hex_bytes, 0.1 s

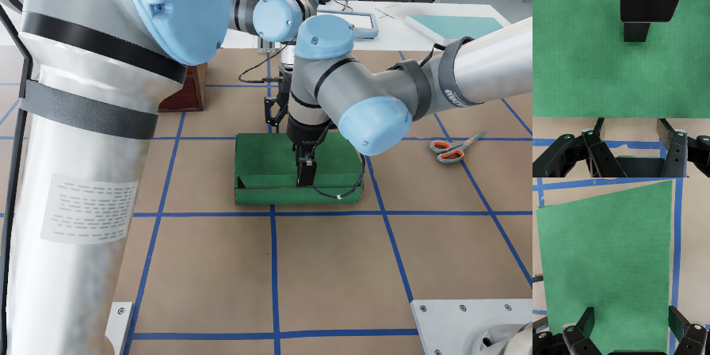R 81 505 462, -1 99 14, 4 14 -99, 88. L 76 542 597, 1 94 -35, -100 -1 -4, 69. Camera 577, 2 76 65, 100 -2 0

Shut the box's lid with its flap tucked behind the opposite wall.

7FF88B7CF80080080000080080080080080080033C
